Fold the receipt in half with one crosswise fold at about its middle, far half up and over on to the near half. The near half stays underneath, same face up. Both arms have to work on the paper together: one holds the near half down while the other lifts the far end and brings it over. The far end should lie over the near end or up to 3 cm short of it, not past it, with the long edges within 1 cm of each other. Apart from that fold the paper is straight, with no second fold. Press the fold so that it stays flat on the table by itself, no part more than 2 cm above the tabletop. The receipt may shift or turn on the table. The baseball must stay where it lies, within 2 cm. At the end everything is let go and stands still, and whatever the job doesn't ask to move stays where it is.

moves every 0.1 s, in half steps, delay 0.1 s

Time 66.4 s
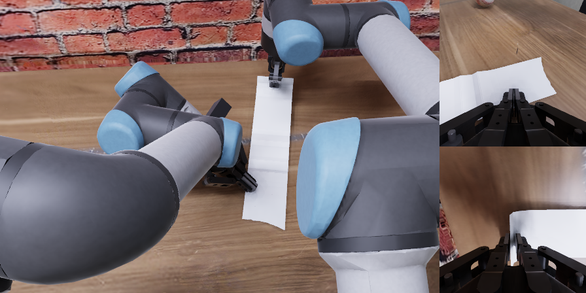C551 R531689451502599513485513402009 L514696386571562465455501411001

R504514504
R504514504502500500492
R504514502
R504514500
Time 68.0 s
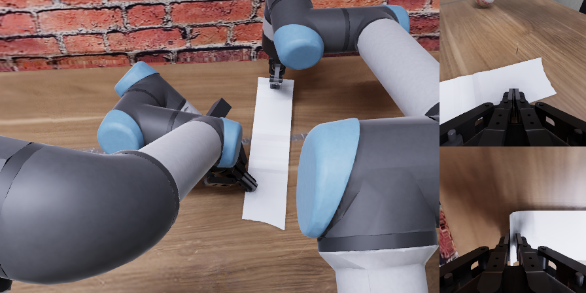C551 R532691452502599514485514402009 L514696386571561465455501411001

R499500494 L502486518
R498496496 L505488527
R498494500 L507492531
R498494500 L507492529
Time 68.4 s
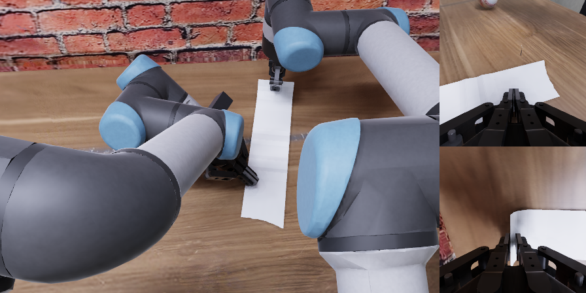C551 R532691451502599514485514402008 L515694390570561464455500411001

R498494500 L507492527
R498494500 L504494519
R498496500 L502496518
L502498518
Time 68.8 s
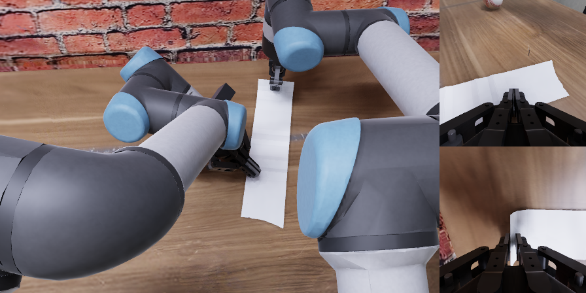C551 R532691451502599514485514402008 L516694393570561464455500411001

L502498522
L502500518
L500500516
R500500498 L500500516
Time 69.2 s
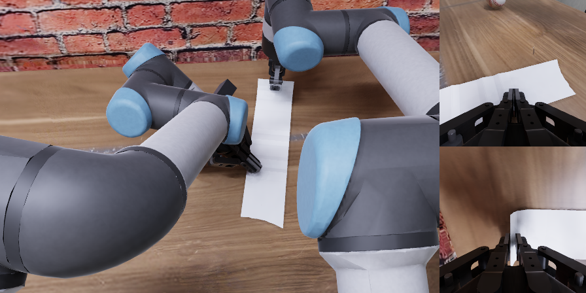C551 R532691451502599514485514402008 L517694396570561464455500411001

L498498516
L499498514
L499498514
L499500512
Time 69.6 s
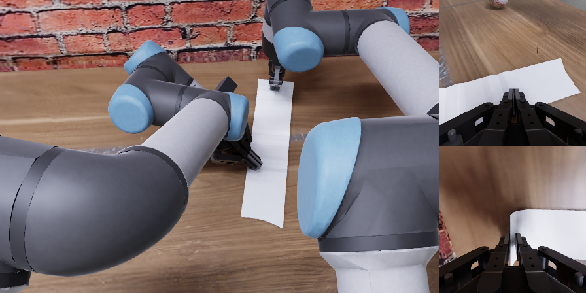C551 R532691451502599514485514402008 L517694398570561464455500411001

L499498512
R500500500 L497498510
L497500510
R500502500 L497502508
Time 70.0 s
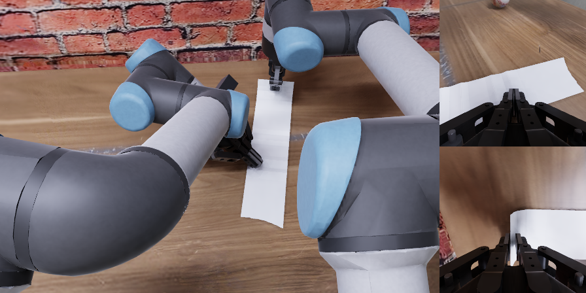C551 R532691451502599514485514402008 L517694399570561464455500411001

L497502506
L497502506
L497502506
L497502506
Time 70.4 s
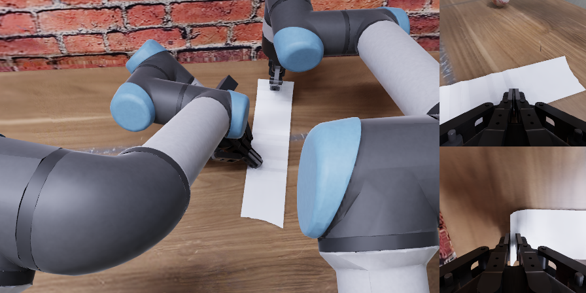C551 R532691451502599514485514402008 L517695400570561464455500411001

L497502506
L497502506
R500504498 L497502506
R498504498 L497502506
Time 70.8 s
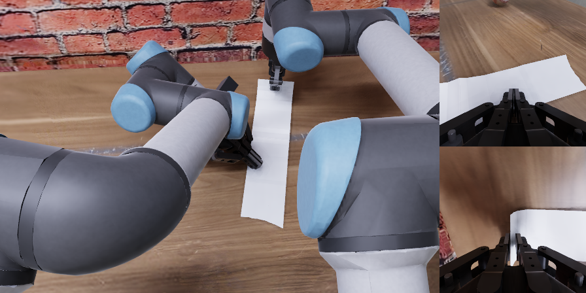C551 R532691451502599514485514402008 L517696400570561464455500411001

L497504506
L498504504
L496504504
L496504502
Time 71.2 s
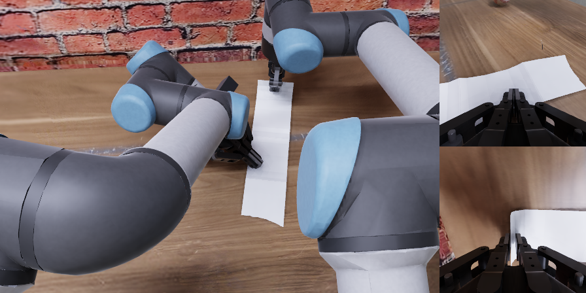C551 R532692451502599514485514402008 L517696400570561465455501411001

L496504502
L496504502
L496504502
L496504502
L496504502
L496504502
R498462496494502499492 L496504502
R499422490488504501492 L496504502
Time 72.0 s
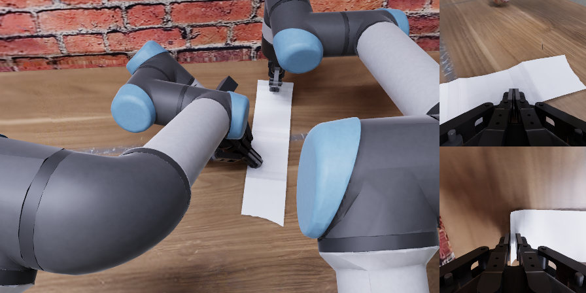C551 R531691450502599513485513402008 L517696400571561465455501411001

R494394475486502503492 L496504502
R494396463488500503492 L496504502
R490408443490500503492 L496504502
R489418433492500501492 L496504502
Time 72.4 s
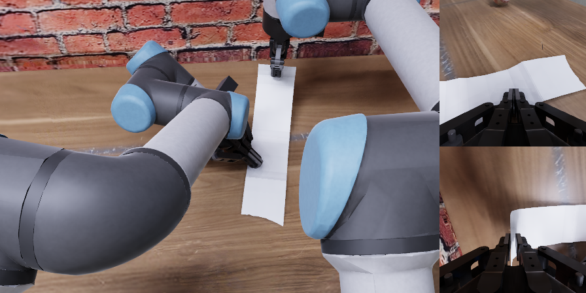C551 R530673444501600504484505401009 L517696400571561465455501411001

R490446441 L496504502
R492468459 L496504502
R495484471 L496504502
R495484469 L496504502
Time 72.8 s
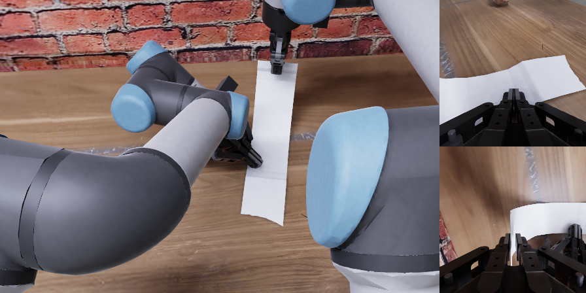C551 R529665435501600503484503401009 L517696400571561465455501411001

R495482469498500502492 L496504502
R493482469 L496504502
R494486475 L496504502
R495488473 L496504502
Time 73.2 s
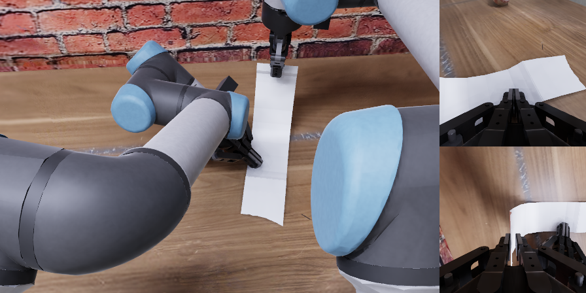C551 R528662430500600502484502401009 L517696400571561465455501411001

R495490471 L496504502
R493490467 L496504502
R493492469 L496504502
R493490469 L496504502
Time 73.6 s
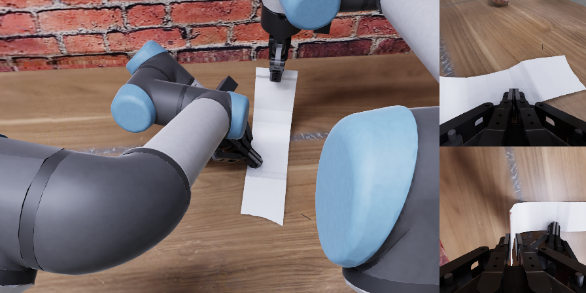C551 R527661425500600502484502401009 L517696400571561465455501411001

R493490467 L496504502
R495492473 L496504502
R495496473 L496504502
R495498473 L496504502
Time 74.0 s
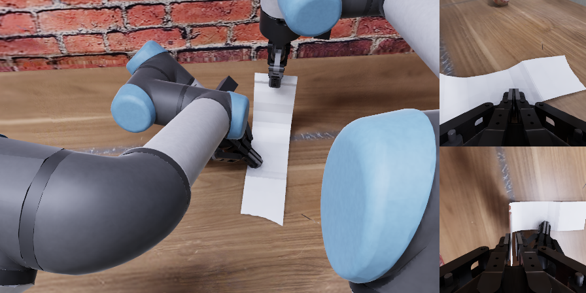C551 R526660420500600502484502401009 L517696400571561465455501411001

R493500467502500500492 L496504502
R493500467 L496504502
R493500467 L496504502
R493498467 L496504502
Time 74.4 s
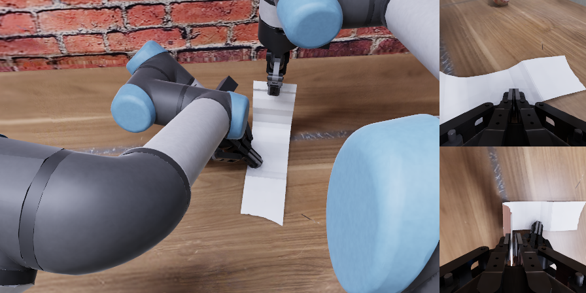C551 R525660414500600502484502401009 L517696400571561465455501411001

R495500471502500500492 L496504502
R495502471 L496504502
R495506471504500498492 L496504502
R493508469 L496504502
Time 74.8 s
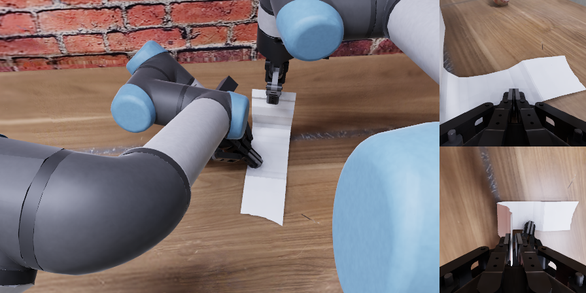C551 R524660409501600503483504401008 L517696400571561465455501411001

R493508469 L496504502
R495508469502500500492 L496504502
R495508467504500500492 L496504502
R497508472 L496504502
